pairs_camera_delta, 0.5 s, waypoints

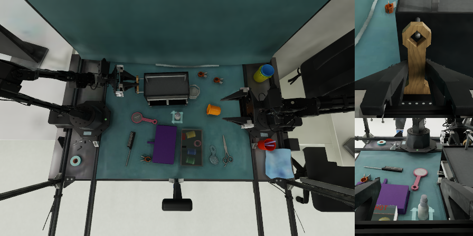R 181 -34 533, -100 4 9, -2 -98 19, 67. L -211 -185 708, 96 0 28, 7 97 -21, 17. Camera 783, 1 -21 -98

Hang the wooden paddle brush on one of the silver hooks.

R: position x=+0 y=+0 z=+0 rotation rx=+0.1 ry=+0.0 rz=-0.1 | L: position x=+15 y=+3 z=+5 rotation rx=+0.5 ry=+8.3 rz=-1.8 grip=-17
